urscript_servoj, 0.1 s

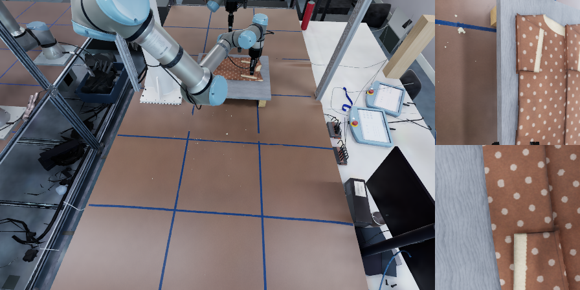R joints 38 -28 72 -96 116 -108, 550 15 155, -1 0 -100, 19 98 0, 32. L joints -53 -92 -111 -135 -140 -72, 404 330 226, -1 -50 -86, -2 -86 50, 36. Camera 418 -1121 1002, -4 57 -82, 100 7 0
servoj([0.6659, -0.4885, 1.2509, -1.6713, 2.0228, -1.8792]) # right
rq_move(162) # right
servoj([-0.9280, -1.6005, -1.9449, -2.3508, -2.4510, -1.2498]) # left
rq_move(149) # left

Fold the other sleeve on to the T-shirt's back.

servoj([0.6411, -0.5023, 1.2692, -1.6665, 2.0086, -1.8522]) # right
rq_move(169) # right
rq_move(147) # left
